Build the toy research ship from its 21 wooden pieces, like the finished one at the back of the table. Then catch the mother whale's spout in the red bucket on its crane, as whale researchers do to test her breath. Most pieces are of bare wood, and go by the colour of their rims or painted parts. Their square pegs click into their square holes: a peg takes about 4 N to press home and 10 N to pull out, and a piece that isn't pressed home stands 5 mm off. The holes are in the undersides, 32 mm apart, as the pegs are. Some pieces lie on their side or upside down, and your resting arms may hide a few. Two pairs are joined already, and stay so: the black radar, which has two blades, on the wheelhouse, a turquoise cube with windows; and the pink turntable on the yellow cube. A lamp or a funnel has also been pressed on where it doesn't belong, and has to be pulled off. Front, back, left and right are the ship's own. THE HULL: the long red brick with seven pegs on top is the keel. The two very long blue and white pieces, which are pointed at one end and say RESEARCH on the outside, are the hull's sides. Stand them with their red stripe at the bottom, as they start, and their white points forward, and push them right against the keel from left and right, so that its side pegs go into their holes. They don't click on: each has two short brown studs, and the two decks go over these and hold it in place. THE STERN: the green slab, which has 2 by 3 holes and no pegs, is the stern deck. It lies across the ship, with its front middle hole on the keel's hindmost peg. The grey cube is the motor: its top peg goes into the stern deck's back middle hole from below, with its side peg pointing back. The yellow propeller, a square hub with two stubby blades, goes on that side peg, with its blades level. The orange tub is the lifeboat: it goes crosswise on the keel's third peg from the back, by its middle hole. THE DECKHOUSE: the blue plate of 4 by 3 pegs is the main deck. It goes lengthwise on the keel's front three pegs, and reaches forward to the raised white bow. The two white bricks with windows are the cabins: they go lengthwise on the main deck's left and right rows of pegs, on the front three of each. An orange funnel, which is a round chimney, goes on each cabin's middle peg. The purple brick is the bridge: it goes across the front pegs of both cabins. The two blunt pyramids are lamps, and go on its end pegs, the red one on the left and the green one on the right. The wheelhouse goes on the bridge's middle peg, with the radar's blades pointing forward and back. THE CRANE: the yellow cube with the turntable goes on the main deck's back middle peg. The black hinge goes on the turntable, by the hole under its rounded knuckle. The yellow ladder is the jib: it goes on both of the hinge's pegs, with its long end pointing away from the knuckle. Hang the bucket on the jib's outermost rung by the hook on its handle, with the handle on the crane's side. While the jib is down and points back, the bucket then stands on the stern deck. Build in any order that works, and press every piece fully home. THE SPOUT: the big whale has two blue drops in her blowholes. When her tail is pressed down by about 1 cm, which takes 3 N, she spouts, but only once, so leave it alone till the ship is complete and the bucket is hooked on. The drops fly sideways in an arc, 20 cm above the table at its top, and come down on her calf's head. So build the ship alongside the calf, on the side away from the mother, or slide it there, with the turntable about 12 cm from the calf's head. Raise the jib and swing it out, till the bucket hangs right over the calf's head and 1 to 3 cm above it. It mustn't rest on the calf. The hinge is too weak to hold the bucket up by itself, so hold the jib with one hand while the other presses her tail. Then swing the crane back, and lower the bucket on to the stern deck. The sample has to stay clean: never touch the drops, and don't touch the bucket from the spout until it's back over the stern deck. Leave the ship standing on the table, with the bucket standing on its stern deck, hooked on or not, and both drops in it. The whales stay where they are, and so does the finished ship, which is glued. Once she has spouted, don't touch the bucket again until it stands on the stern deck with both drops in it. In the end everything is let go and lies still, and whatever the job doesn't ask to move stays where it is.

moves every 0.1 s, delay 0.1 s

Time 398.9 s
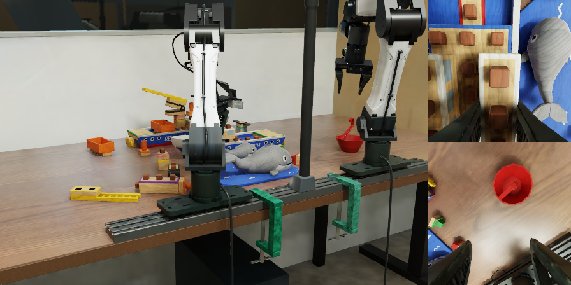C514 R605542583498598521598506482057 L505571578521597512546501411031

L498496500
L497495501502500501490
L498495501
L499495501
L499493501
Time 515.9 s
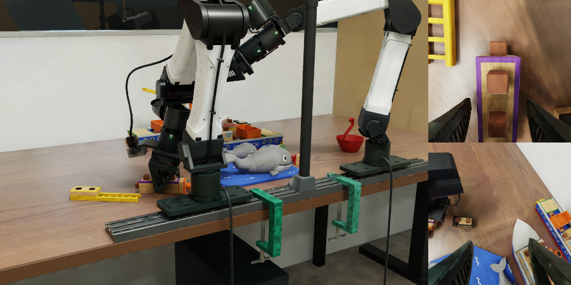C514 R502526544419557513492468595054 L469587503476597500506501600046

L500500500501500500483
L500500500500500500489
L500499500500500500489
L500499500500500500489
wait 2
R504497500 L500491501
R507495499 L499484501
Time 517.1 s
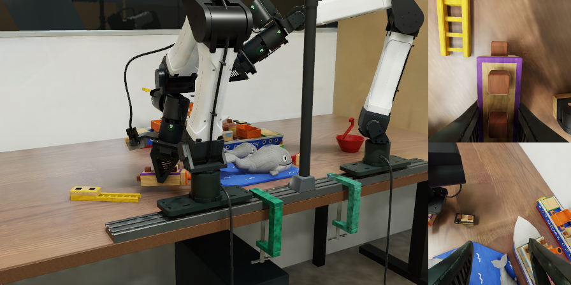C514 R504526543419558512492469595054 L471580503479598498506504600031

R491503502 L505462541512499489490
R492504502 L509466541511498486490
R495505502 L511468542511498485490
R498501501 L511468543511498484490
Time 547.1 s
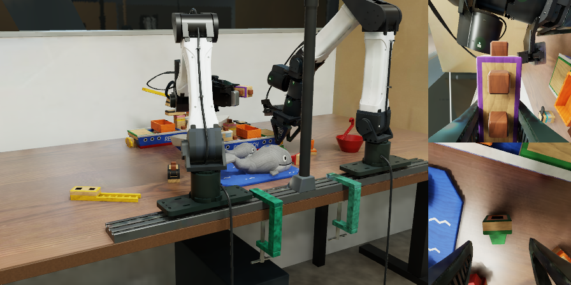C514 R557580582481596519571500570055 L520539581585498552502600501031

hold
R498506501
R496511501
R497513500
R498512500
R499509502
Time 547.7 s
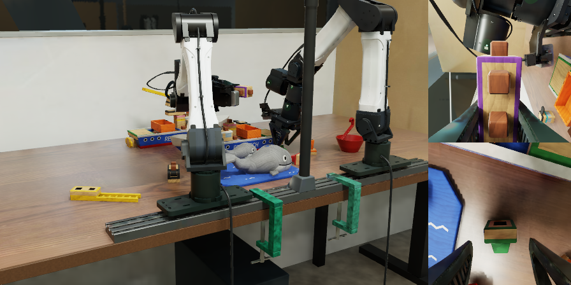C514 R555584582481596519570500571055 L520539581585498552502600501031

R499508502
R500508502
R499508502
R500509502
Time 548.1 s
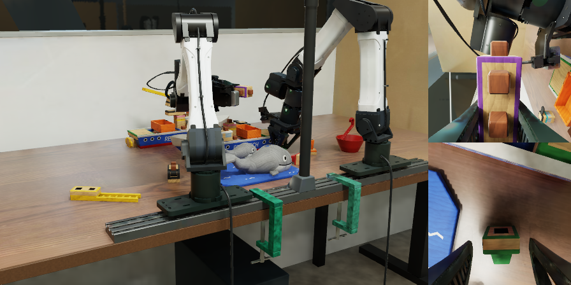C514 R555587582481596519570500571055 L520539581585498552502600501031

R500506501
R501503501
hold
hold
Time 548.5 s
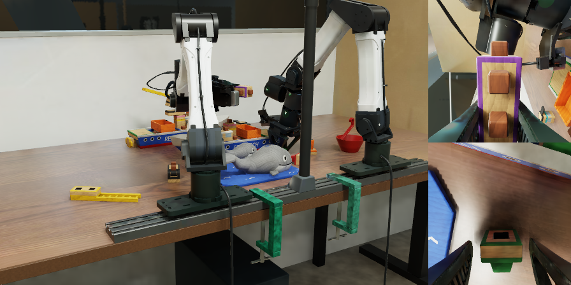C514 R555589582481596518570500571055 L520539581585498552502600501031

hold
R500500501500501500465
R500500501500501500465
R500500501500501500484
R500499501500501500490
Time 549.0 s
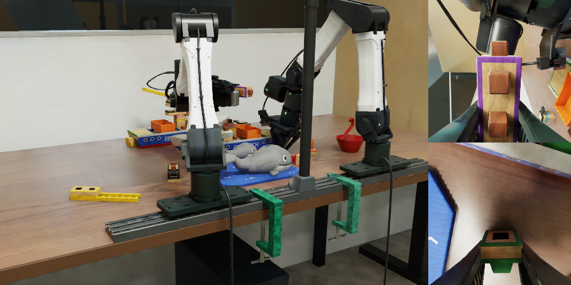C514 R555589582481597518570500571031 L520539581585498552502600501031

R500499501500501500490
R500499501500501500490
hold
hold
R500492501
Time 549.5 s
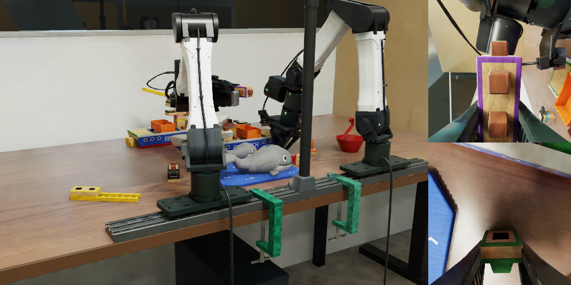C514 R555589582481597518571500571031 L520539581585498552502600501031

R499484502
R501471499 L506500504
R502459498502500502490 L512500509
R506454494505500505490 L519499513
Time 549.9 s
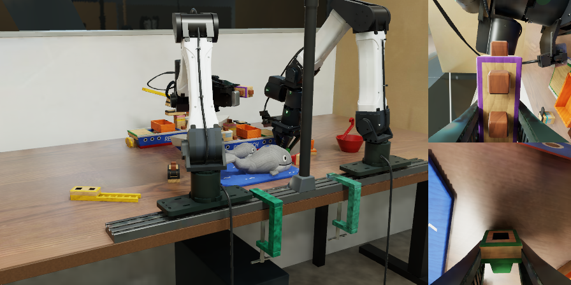C514 R558587579486598513571501570031 L521539581586498551502600500031

R510458490506500506490 L521496518
R518466482505500504490 L521492522502498501490
R517482483 L512491519503497501490
R520488480 L511491517503497500490
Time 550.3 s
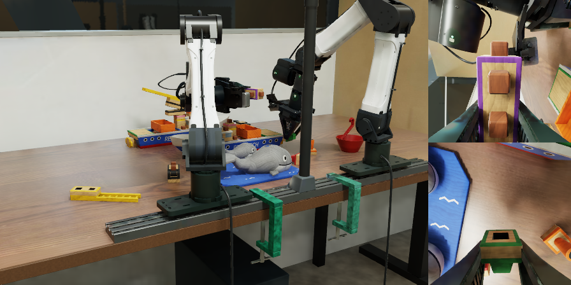C514 R561575575482597518571500570031 L530541584587500549501600498031

R524490475 L513492517503497500490
R529487469 L518492519502498500490
R520489479 L513492516
R513480486 L511492515502497500490
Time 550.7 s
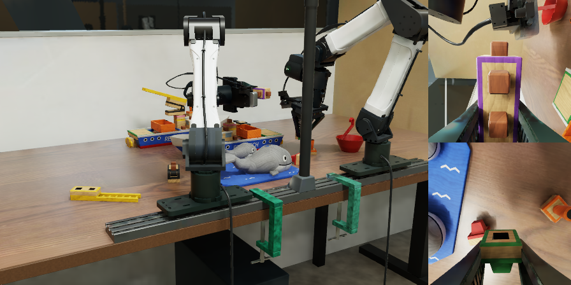C514 R569571567482597518571500570031 L535541587587500549501600498031

R511471488499499500490 L511492515502497500490
R508459490 L514492515502498500490
R495448505504499504490 L510491513503498500490
R489446511505499505490 L503492510503498500490
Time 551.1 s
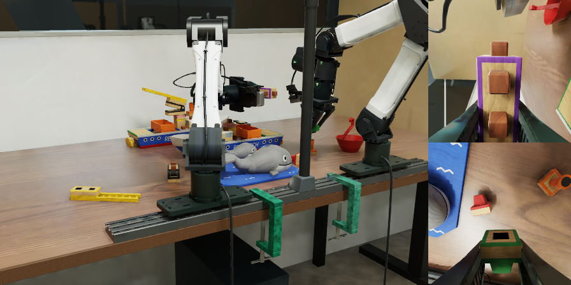C514 R574564561486598514571501570031 L540541589587500550501600498031

R487448514504499504490 L498492509502497500490
R490464510503499502490 L498491508502498500490
R485471515502499502490 L498491507
R481473519 L498490507
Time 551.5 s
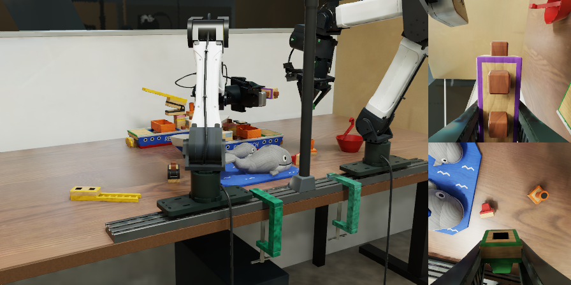C514 R571550565484597516571500570031 L541541590586500551501600498031

R477471523 L499492506
R485478515 L499495504
R486483512 L499498502
R485486511
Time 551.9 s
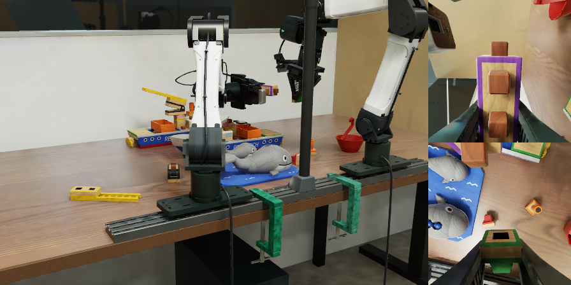C514 R565545571484597516571500570031 L540539592586499551501600500031

R483487513
R485489510
R488490508
R489491507
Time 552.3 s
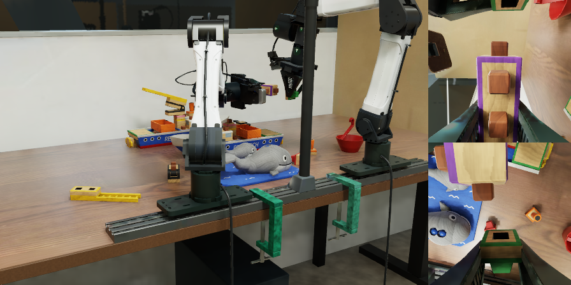C514 R560543575484597516571501570031 L540539592586499551501600500031

R489491506
R489491506
R489491506
R490492506
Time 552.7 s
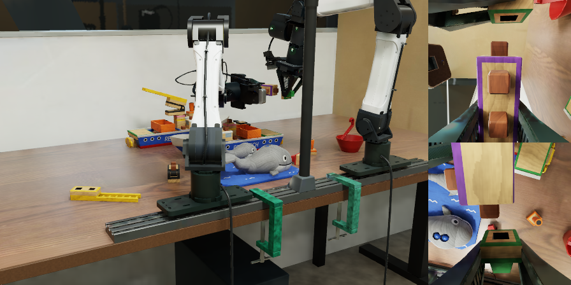C514 R558543576484598515571501570031 L540539592586499551501600500031

R491492505
R493492504502499502490
R495491503503499502490
R495491503503499502490
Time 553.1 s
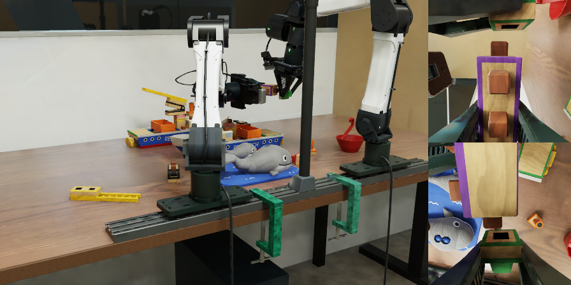C514 R556543577484598514571501570031 L540539592586499551501600500031

R496491503503499502490
R496491503503499502490
R497493502
R498495501
